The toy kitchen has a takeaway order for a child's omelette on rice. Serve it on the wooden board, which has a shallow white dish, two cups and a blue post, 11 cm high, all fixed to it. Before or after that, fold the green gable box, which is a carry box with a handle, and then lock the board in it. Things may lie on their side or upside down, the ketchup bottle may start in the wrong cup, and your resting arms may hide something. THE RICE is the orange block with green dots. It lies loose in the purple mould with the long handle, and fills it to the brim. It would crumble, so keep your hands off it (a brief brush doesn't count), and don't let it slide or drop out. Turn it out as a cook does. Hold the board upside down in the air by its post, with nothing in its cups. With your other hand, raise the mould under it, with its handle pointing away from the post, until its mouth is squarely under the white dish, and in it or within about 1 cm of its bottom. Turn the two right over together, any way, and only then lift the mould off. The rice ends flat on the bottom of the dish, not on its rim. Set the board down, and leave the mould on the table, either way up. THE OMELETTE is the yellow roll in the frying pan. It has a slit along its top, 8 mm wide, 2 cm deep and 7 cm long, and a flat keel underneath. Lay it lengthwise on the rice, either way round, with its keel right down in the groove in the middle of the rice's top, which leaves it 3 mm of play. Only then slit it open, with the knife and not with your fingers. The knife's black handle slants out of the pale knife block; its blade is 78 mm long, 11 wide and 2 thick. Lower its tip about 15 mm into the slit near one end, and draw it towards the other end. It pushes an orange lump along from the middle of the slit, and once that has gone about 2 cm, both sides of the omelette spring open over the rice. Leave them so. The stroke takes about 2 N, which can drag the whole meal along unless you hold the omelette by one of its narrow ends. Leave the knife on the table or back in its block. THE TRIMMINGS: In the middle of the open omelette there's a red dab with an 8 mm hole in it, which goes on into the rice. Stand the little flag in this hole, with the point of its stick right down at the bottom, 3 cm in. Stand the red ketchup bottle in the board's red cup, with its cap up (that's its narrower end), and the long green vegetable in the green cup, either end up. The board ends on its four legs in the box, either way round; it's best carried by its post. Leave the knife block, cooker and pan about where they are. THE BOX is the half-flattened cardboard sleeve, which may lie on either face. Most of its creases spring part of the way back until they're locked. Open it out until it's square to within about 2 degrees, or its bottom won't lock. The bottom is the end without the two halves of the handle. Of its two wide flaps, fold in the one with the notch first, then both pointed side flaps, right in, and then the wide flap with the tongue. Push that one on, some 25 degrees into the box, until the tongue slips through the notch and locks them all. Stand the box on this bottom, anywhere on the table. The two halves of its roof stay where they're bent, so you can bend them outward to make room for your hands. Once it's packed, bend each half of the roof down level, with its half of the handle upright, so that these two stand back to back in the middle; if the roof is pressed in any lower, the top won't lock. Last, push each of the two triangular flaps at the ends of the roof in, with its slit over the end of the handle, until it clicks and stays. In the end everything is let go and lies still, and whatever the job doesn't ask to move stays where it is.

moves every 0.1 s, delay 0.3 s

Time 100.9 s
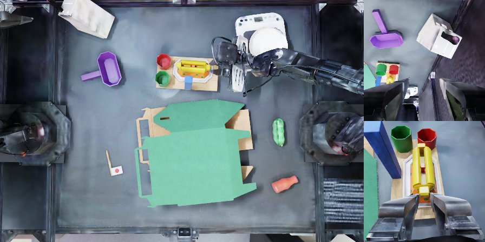C587 R515699300429570509486499401014 L404654324556581517520507402041

hold
hold
hold
hold
